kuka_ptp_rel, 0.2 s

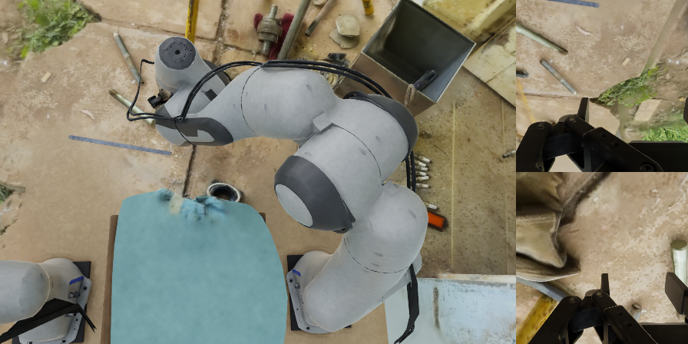R joints 30 23 10 -119 -12 157 11, 503 57 109, 21 16 -96, -59 81 0, 57. L joints 1 -63 7 -161 4 126 5, 348 411 388, 48 0 -88, 2 100 1, 88. Camera 27 -78 1029, 27 -11 -96, -3 -99 11

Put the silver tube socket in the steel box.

R: PTP_REL {A1 0.46, A2 3.53, A3 1.01, A4 2.96, A5 -0.76, A6 1.09, A7 -1.92}
R: GRIP(56.4)
